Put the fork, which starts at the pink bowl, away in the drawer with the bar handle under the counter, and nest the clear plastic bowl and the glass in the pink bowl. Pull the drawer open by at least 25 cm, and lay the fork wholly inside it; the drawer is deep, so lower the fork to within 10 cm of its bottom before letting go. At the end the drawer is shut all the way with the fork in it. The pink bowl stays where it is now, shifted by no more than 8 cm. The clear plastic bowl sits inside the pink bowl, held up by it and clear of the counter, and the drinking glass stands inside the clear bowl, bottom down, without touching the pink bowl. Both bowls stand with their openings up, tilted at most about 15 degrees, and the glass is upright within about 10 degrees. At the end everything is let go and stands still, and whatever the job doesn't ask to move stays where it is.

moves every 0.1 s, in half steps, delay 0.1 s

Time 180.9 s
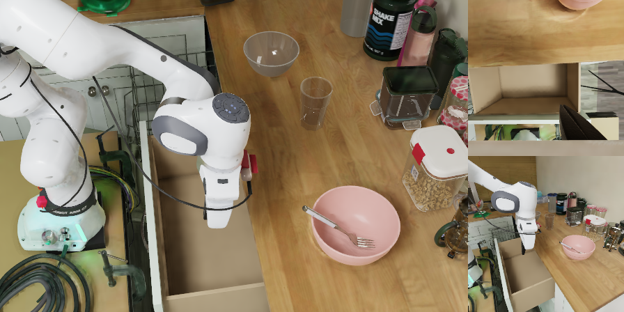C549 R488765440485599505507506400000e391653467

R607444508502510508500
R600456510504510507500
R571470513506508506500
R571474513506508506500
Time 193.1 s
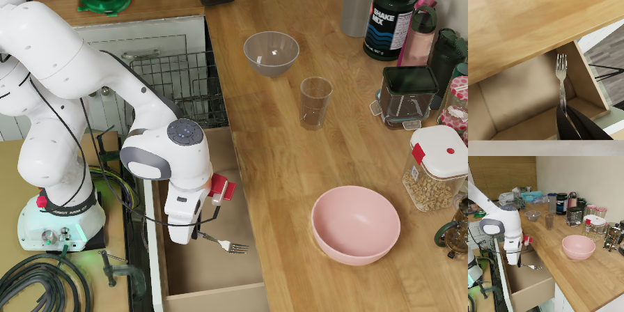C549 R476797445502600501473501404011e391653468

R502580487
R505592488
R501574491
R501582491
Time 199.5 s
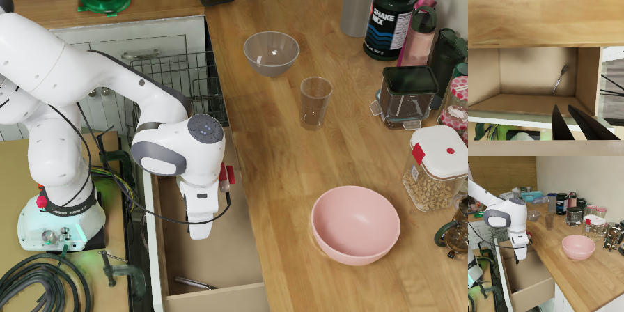C549 R473785446486599508516510402024e382655457

R497494505
R501494504
R503496501
hold
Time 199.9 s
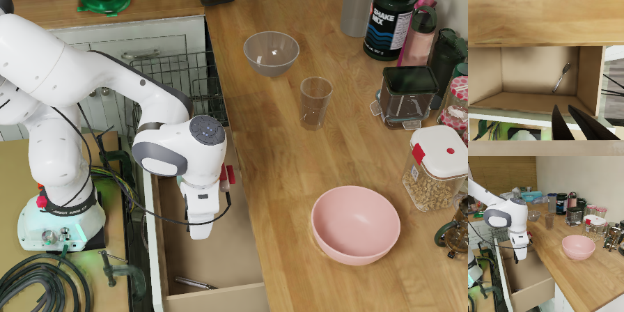C549 R473784446484598510516512402024e382655457

hold
hold
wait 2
R468506500502500506500
R439510499506498511500
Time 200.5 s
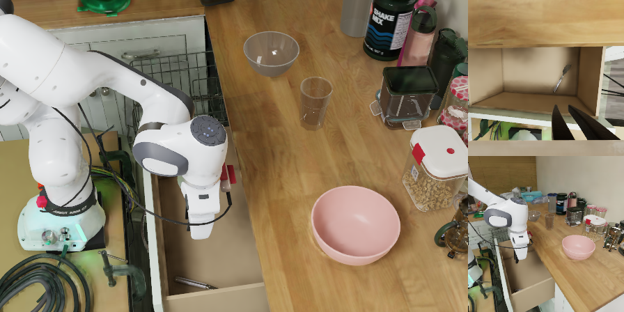C549 R472784446484598510516513402024e382655456

R415514496509498514500
R423512495507498510500
R417512495509498508500
R411508497509498508500
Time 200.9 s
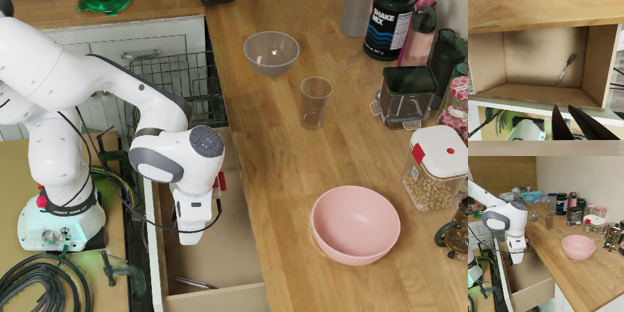C549 R462787446473595515516520403024e381656456

R401508498509498510500
R417506497506498504500
R417510497506498504500
R411514497506496504500
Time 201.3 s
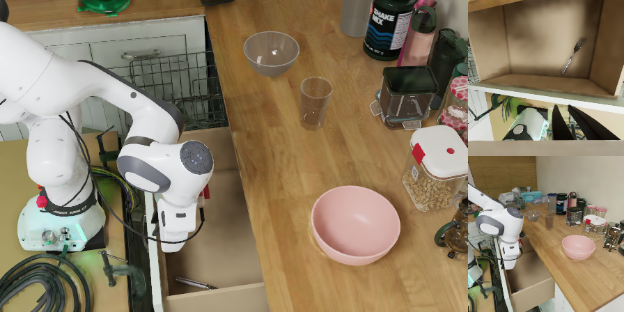C549 R450788446466592521514527405024e377657457

R402520496509496508500
R423516497505496503500
R449540499504498499500
R469564502503498495500
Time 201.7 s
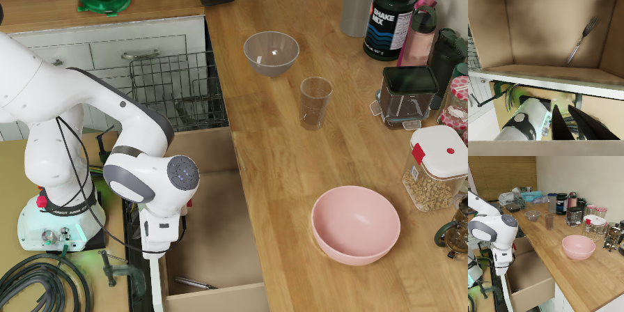C549 R439791445461588525514533406024e375657457

R481570500
R491580499499498496500
R501584497499498498500
R514566498
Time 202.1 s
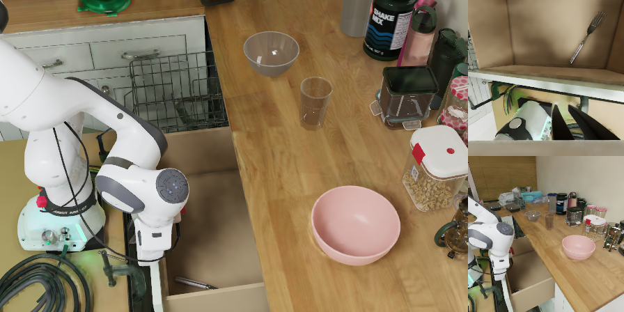C549 R438800447465589529514535408024e379656456

R519546500497498499500
R525526500e558492492
R534514500496500495500
R538508500498502492500
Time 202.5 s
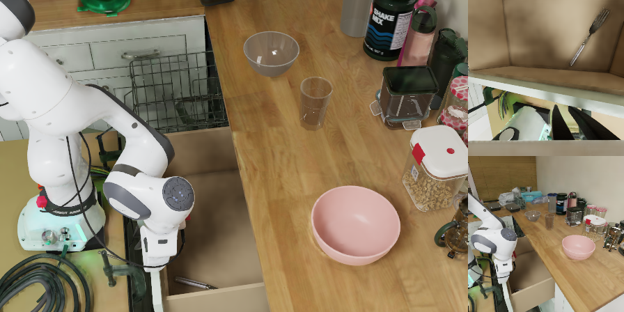C549 R440805447464589528515535408024e389655454

R539506502499504492500
R555508508501506485500
R570510509502506480500
R592512512504508473500
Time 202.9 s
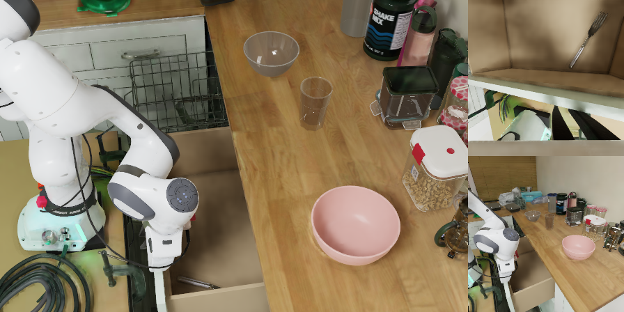C549 R445805448467589531513537408024e392654453

R605514514505508469500
R600514512503508472500
R600514510502508472500
R600514510500508473500
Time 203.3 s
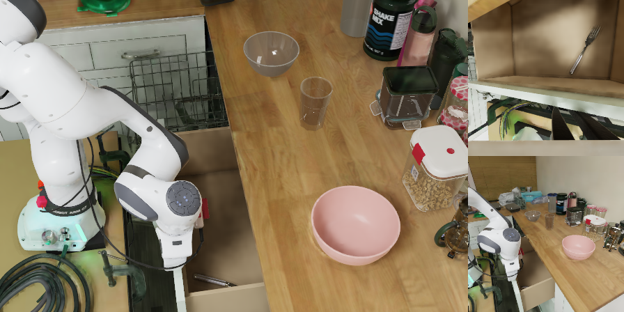C549 R458806451482591537513539409024e396655451

R604514509502508472500
R579512504500506479500
R580512502498506480500
R585510502499508477500
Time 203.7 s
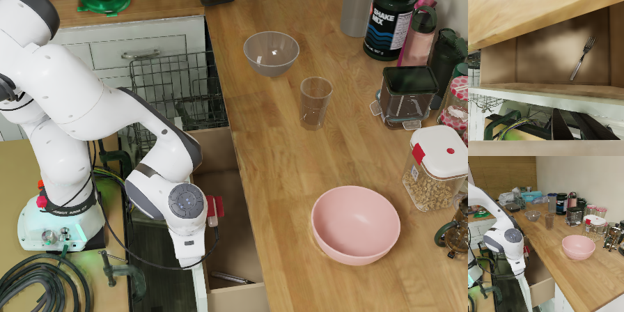C549 R471807454494591540514541410024e403655450

R596512505500510473500
R576508501498506480500
R582506501498506480500
R589504503499510477500
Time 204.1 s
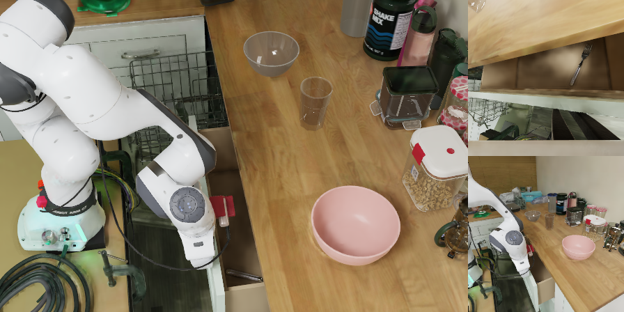C549 R481808455505590543514542410024e409655450

R580504502500508479500e557504522
R589504503499510477500e559508515
R593504502497508478500
R584504498496508480500
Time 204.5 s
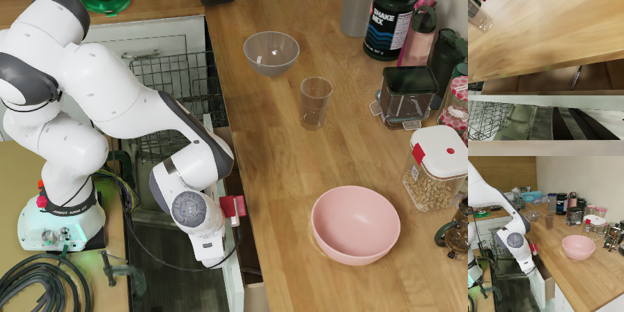C549 R494809457518588545514543411024e417657450

R578502502496508482500
R569502505501508483500
R562502510505508484500
R554504510510508484500
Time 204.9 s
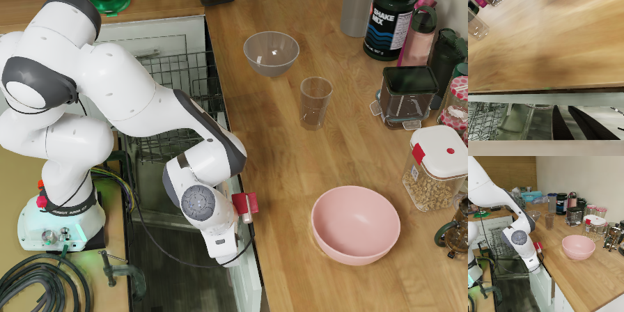C549 R503810457523589540515537409024e422658449

R550502511511508488500
R545502511510506491500
R541502510508504491500
R539502511504502494500
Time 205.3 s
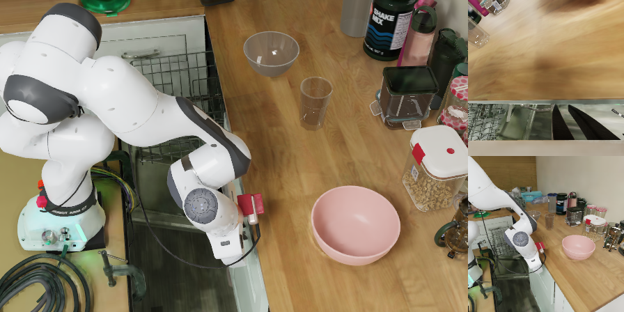C549 R507810458526587542514540409024e423660444

R537502511504502494500
R537502509503502495500
R535502510503502495500
R528502510503504497500
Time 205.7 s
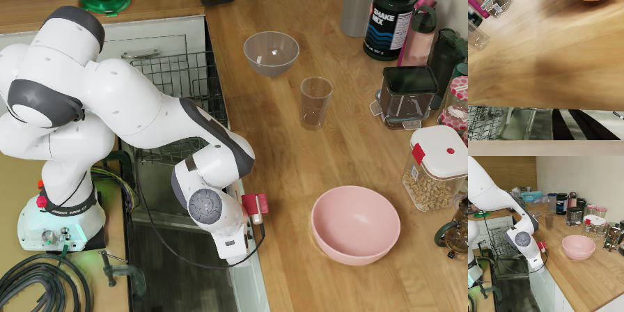C549 R510810458527587542515539409024e424661443

R526502509505504496500
R521502508505504496500
R519502507505504496500
R519502507505504496500
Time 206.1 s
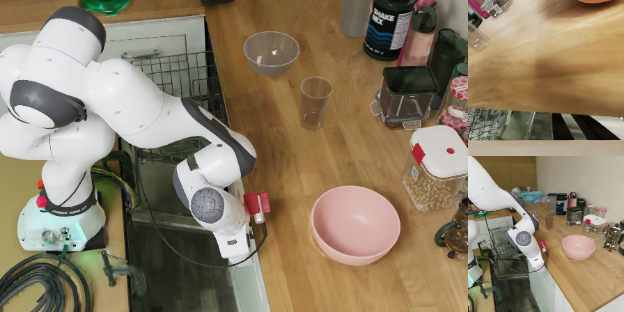C549 R510810458527586542515539409024e425661442

R519502507505504496500
R517502507505502496500
R515502508
R513500508
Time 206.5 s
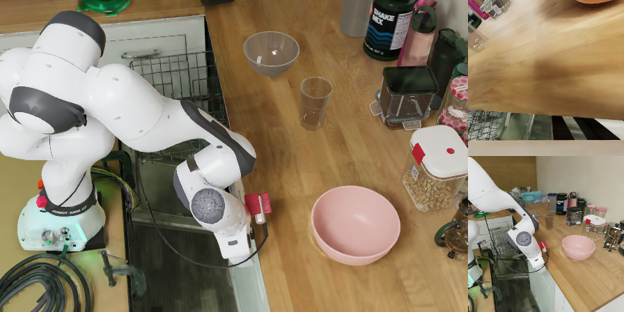C549 R511810458528586542515539409024e425662440

R513496506
R513494506
R513492506
R513492506
